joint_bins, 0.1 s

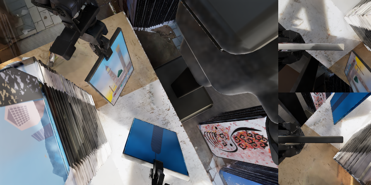R joints 115 -110 -114 -126 -149 73 -60, 259 -189 370, -2 21 -98, 61 -77 -18, 18. L joints 96 108 98 -118 100 87 -7, 266 250 346, -25 -29 -93, -67 -64 38, 18. Camera 248 79 957, -7 -14 -99, -90 44 0

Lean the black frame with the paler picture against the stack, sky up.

111 112 143 138 135 142 133 0 112 142 114 122 110 127 113 0
